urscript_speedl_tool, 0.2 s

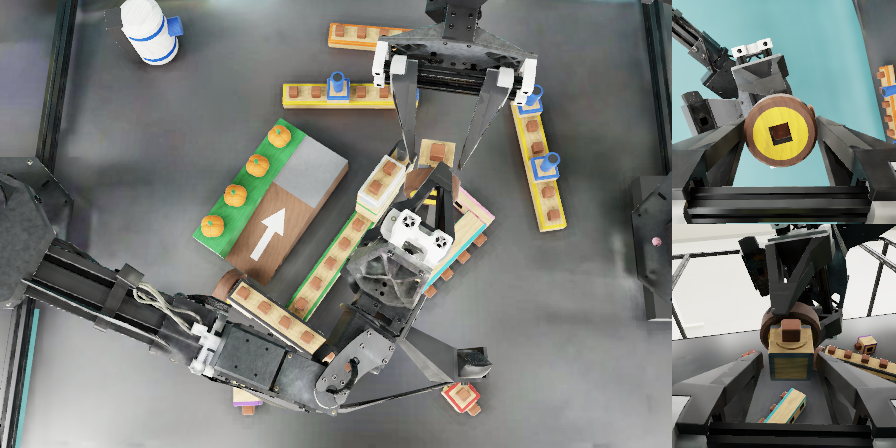R 77 533 210, -18 13 -98, -98 5 19, 42. L 67 531 166, 50 13 86, -23 97 -1, 51. Camera 774, -4 97 25, 100 4 0

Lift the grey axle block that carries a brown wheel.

speedl(in_tool([0.000, 0.000, 0.000, 0.00, 0.00, 0.00]), a=5) # right
rq_move(255) # right
speedl(in_tool([0.002, -0.001, -0.001, 0.00, 0.00, 0.00]), a=5) # left
rq_move(213) # left
